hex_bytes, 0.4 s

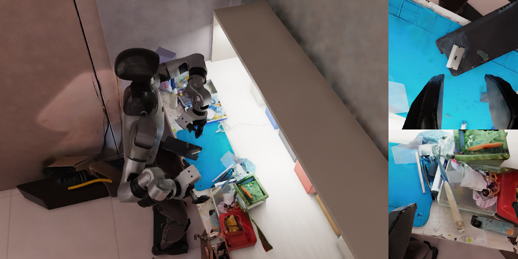R 27 1044 580, 72 59 37, 46 0 -89, 81. L 2 1075 829, -18 97 -15, -65 0 76, 32. Camera 1196, 0 78 62, 100 0 0

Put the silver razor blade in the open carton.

8008008008008008000007A98039647736BE9C39B9
